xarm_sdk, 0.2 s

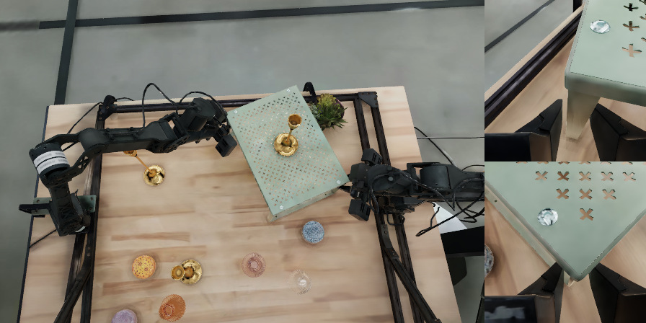R 50 -304 103, 26 60 -75, 92 -39 0, 19. L 260 6 93, 42 -66 -63, -84 -55 1, 21. Camera -161 -13 995, 31 -2 -95, -6 -100 0
right.set_servo_cartesian([50.0, -304.4, 103.5, -179.9, -41.1, 66.8])
right.set_gripper_position(204)
left.set_servo_cartesian([259.8, 6.2, 93.4, 179.2, -51.3, -56.2])
left.set_gripper_position(225)

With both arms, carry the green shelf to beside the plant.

right.set_servo_cartesian([50.0, -304.5, 104.3, -180.0, -41.0, 66.8])
right.set_gripper_position(654)
left.set_servo_cartesian([260.2, 6.7, 93.9, 179.2, -51.2, -56.2])
left.set_gripper_position(675)
